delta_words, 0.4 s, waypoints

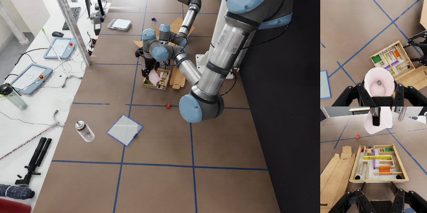R -8 1007 1050, -13 81 -58, -98 0 22, 79. L -64 895 877, 0 100 0, 68 0 73, 75. Camera 1020, 0 82 57, 100 1 0

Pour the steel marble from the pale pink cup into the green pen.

R right 0 tipaway 0 open 1 L right 2 down 1 away 2 tipaway 0 close 40
